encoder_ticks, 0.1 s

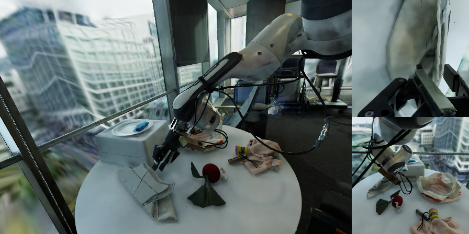R joints -35 53 50 -112 4 160 -14, 637 239 98, 12 64 -76, -18 77 62, 35. Camera 158 417 489, 80 -49 -34, -56 -82 -12
1653,2649,2619,777,2099,3869,1887,35

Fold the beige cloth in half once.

1665,2561,2604,756,2092,3846,1928,36
